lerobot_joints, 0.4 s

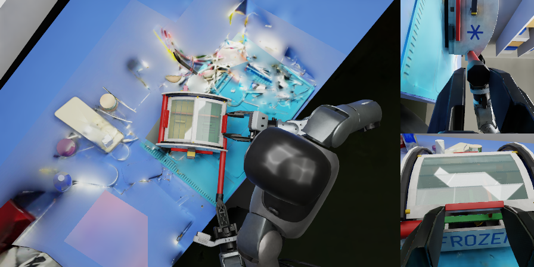R joints 15 -39 39 -21 13 -21 -15, 191 -80 76, 89 42 -17, 42 -91 -4, 50. L joints 36 41 -10 -7 -90 24 -57, 96 109 58, 70 -71 0, 0 0 100, 20. Camera 130 154 1206, 10 -15 -98, -84 -55 0
{"right_j1.pos": 14.8, "right_j2.pos": -38.6, "right_j3.pos": 39.5, "right_j4.pos": -20.6, "right_j5.pos": 12.7, "right_j6.pos": -21.2, "right_j7.pos": -15.3, "right_grip.pos": 61, "left_j1.pos": 36.1, "left_j2.pos": 41.1, "left_j3.pos": -9.5, "left_j4.pos": -7.4, "left_j5.pos": -89.9, "left_j6.pos": 24.4, "left_j7.pos": -56.5, "left_grip.pos": 24}

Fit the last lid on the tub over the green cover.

{"right_j1.pos": 14.8, "right_j2.pos": -38.6, "right_j3.pos": 39.5, "right_j4.pos": -20.6, "right_j5.pos": 12.7, "right_j6.pos": -21.2, "right_j7.pos": -15.4, "right_grip.pos": 8, "left_j1.pos": 33.1, "left_j2.pos": 36.6, "left_j3.pos": -12.6, "left_j4.pos": -11.3, "left_j5.pos": -89.1, "left_j6.pos": 23.2, "left_j7.pos": -49.1, "left_grip.pos": 0}
